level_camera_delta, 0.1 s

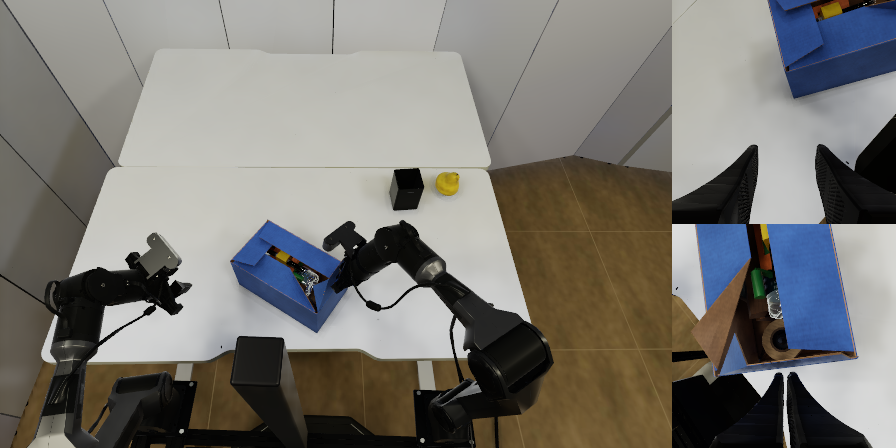R 37 812 385, -40 91 10, 65 21 73, 0. L -297 766 355, 29 83 48, 70 16 -70, 39. Camera 997, 2 84 54, 100 -3 0

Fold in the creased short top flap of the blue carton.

R496500505500501497500 L500500500500500500501
